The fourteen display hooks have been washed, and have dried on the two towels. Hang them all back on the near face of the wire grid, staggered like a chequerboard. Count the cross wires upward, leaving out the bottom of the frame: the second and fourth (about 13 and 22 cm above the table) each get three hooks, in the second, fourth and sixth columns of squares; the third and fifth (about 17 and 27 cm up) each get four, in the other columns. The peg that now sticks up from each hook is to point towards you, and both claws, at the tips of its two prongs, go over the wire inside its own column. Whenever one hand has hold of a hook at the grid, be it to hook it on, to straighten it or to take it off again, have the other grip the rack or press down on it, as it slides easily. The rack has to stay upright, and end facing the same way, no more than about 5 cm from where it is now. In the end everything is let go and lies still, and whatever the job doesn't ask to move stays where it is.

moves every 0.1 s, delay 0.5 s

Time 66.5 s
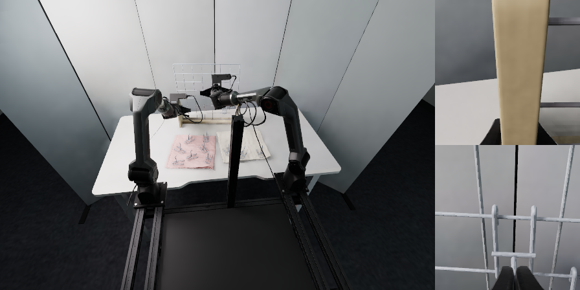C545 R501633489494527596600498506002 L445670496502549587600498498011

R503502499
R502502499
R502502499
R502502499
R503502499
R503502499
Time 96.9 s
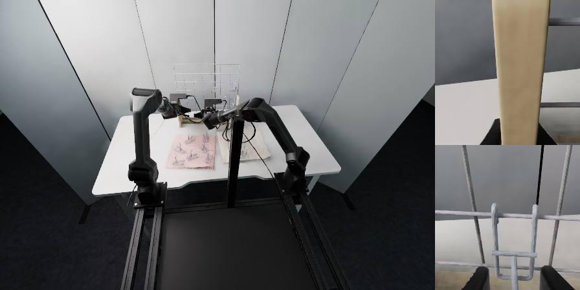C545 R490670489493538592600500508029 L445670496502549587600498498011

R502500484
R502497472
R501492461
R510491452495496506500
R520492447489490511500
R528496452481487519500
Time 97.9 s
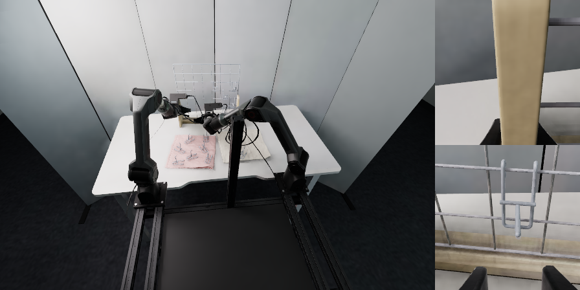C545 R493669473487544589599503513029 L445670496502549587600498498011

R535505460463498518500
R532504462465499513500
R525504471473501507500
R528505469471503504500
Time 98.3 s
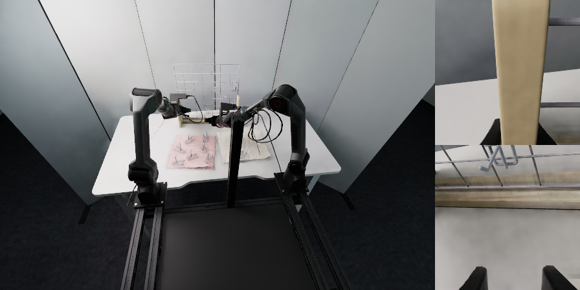C545 R503668460462561569592535520029 L445670496502549587600498498011

R534506465467505498500
R541507460462506495500
R541507459462507488500
R540504461464506483500
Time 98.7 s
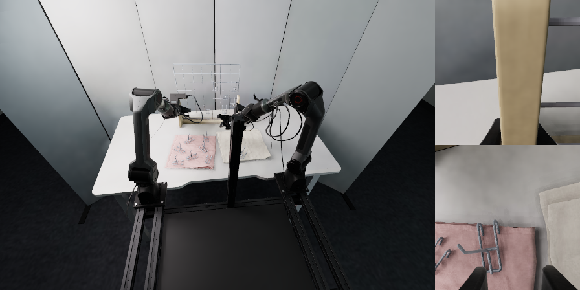C545 R513669449448574543583556503029 L445670496502549587600498498011

R535504466469505479500
R531506470474504477500
R527512477479504478500
R524516481483504480500
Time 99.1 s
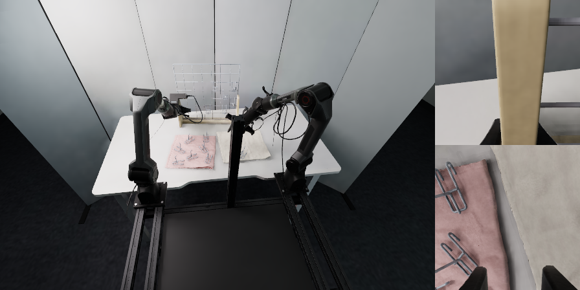C545 R524670436453587513584549476029 L445670496502549587600498498011

R517518488489502486500
R510519493494501492500
R504514497498500496500
R502509498
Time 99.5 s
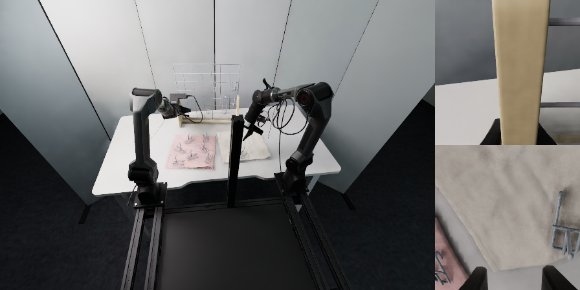C545 R534671427474596488590520460029 L445670496502549587600498498011

R502507498
R502506499
R502506499
R502506499
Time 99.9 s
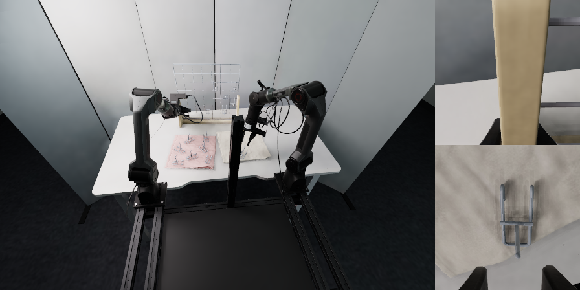C545 R538675424484597479590506458029 L445670496502549587600498498011

R501506499
R501506498
R501504499
R501503499
R501503499
R501503499
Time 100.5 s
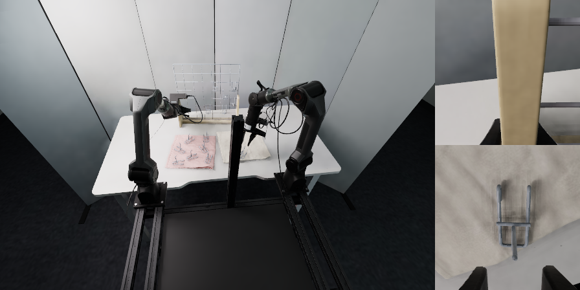C545 R538675424485597479591505458029 L445670496502549587600498498011

R501503499
R501503499
R501502499
hold
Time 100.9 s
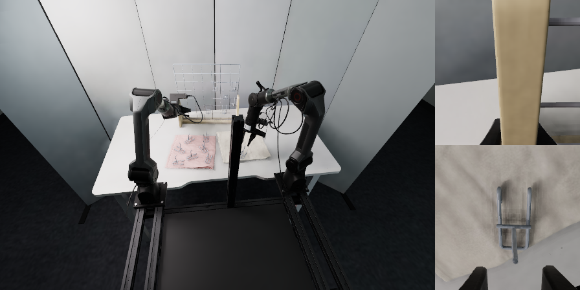C545 R538676424485597480591505458029 L445670496502549587600498498011

hold
hold
R498509499
R496518497500500501500
R495524496
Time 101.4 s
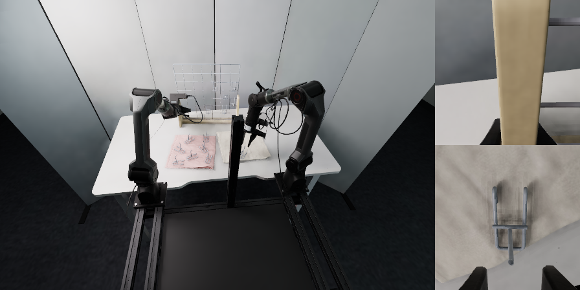C545 R539676424486597479591505458029 L445670496502549587600498498011

R494525497
R494516498
R495512498
R495510497
R496506498
R497502499
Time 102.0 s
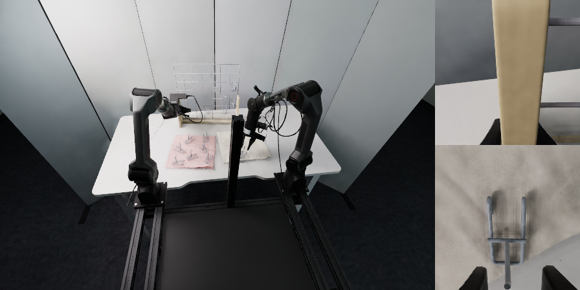C545 R538683423486597479591504458029 L445670496502549587600498498011

R498499500500500502471
R498499499500500502471
R498499499500500502485
R498498500
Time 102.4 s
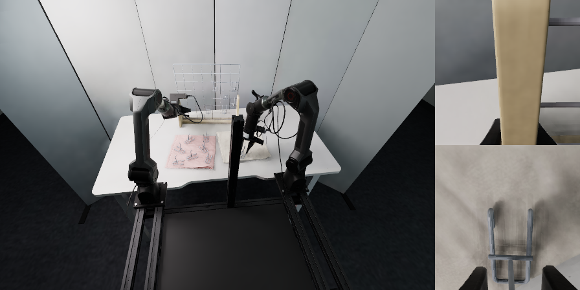C545 R537687422486597480591504458029 L445670496502549587600498498011

R499498500
R499498499
R499487500
R499476500
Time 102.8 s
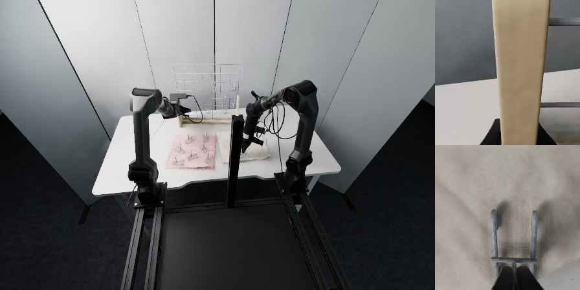C545 R537687422486597480591505458002 L445670496502549587600498498011

R499478500
R498484501
R499491501
R499493501
R499493502
R499493502
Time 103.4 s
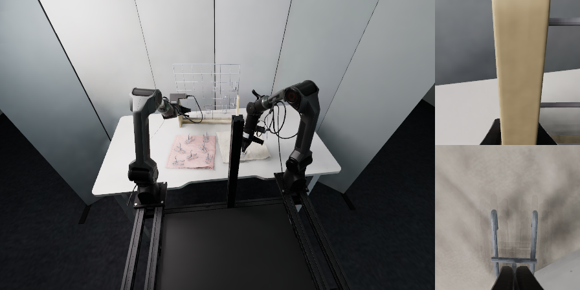C545 R537684422485597479591506458002 L445670496502549587600498498011

R499493502
R499493502
R498493502
R499495502
R499497501
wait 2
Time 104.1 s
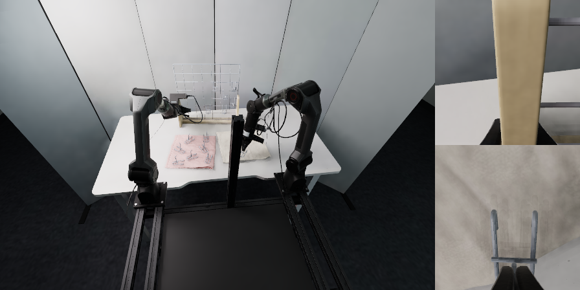C545 R537683421485597479591505458002 L445670496502549587600498498011

hold
hold
hold
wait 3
R500493501
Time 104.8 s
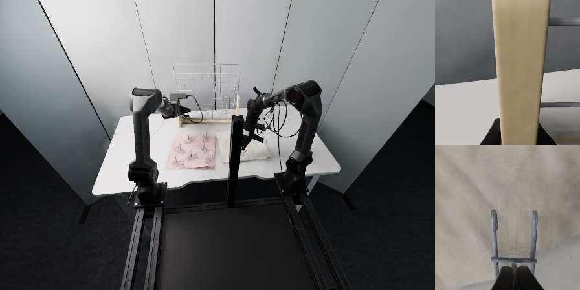C545 R537682422484597480591506458002 L445670496502549587600498498011

R499485501
R495476508506499507499
R491472514511499513499
R484475525520497520499
R478480533527497524499
R475484540534495523499
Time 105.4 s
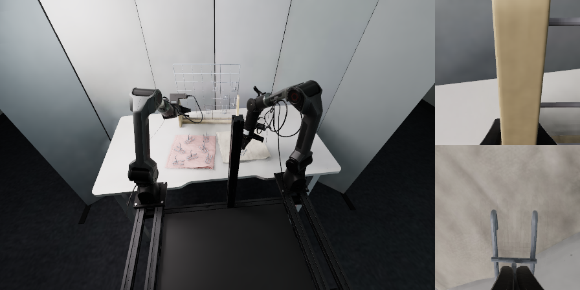C545 R536679422484597480591507458002 L445670496502549587600498498011

R473484545538495519499
R473483548541495513499
R473481550543495508499
R473481550544495501499
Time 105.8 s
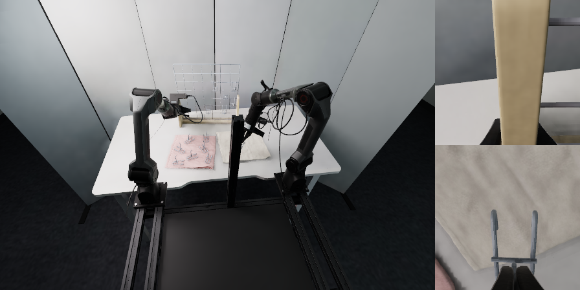C545 R532671428467594496589529464002 L445670496502549587600498498011

R474481550544497495499
R477484547539500490499
R485490535528502490499
R486488537528504486499
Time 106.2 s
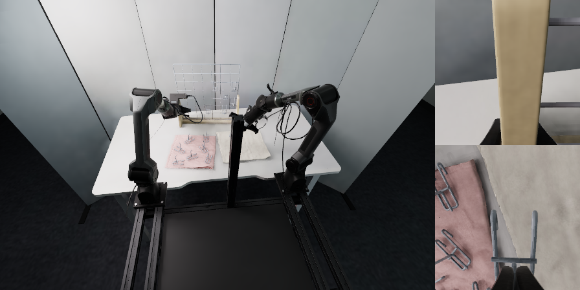C545 R523666443449581530582556488002 L445670496502549587600498498011

R484486541530508481499
R480483547534510476499
R482483547531513475499
R486484545527516476499
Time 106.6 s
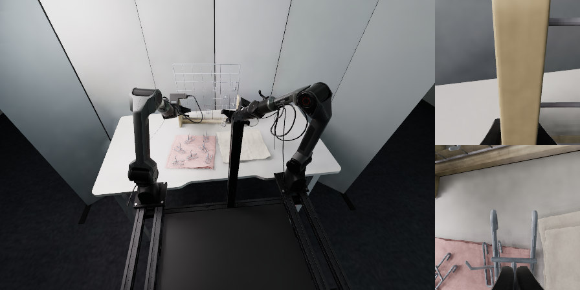C545 R514660456451564559585551515002 L445670496502549587600498498011

R491488541520516479499
R496493536515515482499
R501498528508510488499
R504501523504506492499
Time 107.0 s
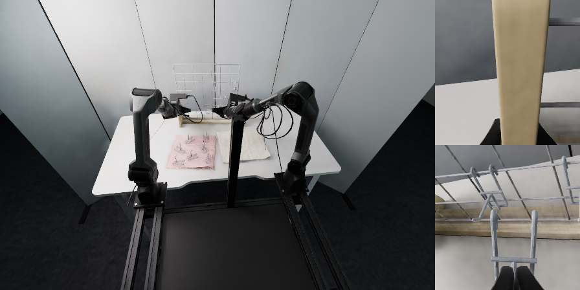C545 R506655470468548581594526522002 L445670496502549587600498498011

R505502513502503495499
R507502508501503496499
R506503504501502497499
R505503503501502497499
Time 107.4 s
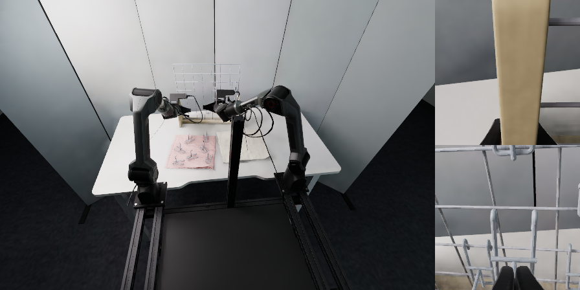C545 R501651482487536592599506512002 L445670496502549587600498498011

R505503503501502498499
R505503503501502498499
R505502503501502498499
R505502503501502498499
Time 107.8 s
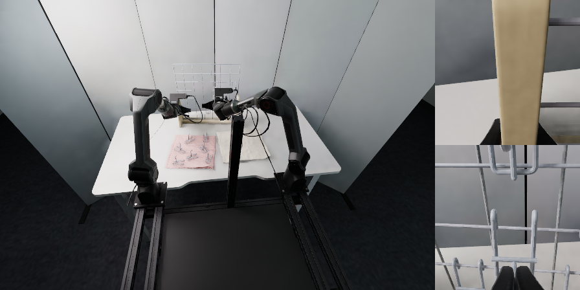C545 R501651485488536593599504511002 L445670496502549587600498498011

R505502502501502498499
R505502502501502498499
R504502502501502498499
R505502503501502498499
R504502502501502498499
R504506507
R503509512500502498499
R503509514500502498499
R503508513
R502507509500502498499
R502506507
R502506506
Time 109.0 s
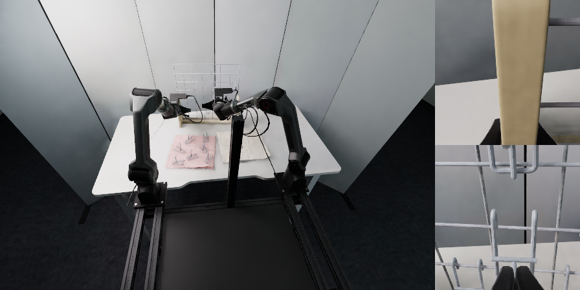C545 R502652486489536593599503510002 L445670496502549587600498498011

R503507507
R503511505500501497499
R503514503499501496499
R502511502499501496499
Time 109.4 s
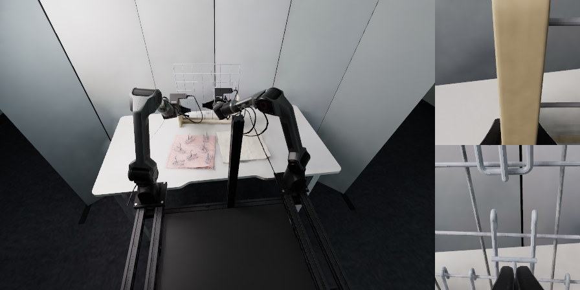C545 R502654489490536593600504509002 L445670496502549587600498498011

R502511501499501496499
R503513500499501496499
R503515500499501496499
R504513500499501496499
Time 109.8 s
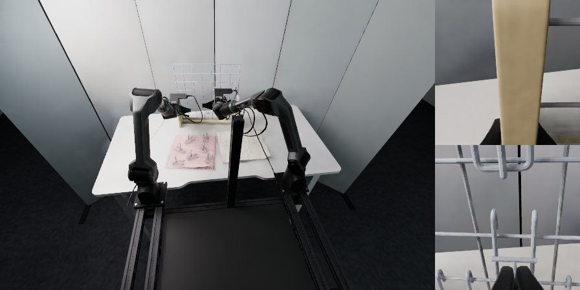C545 R502655490491537593600503508002 L445670496502549587600498498011

R504508500
R504504499500501498499
R504505499
R504505499
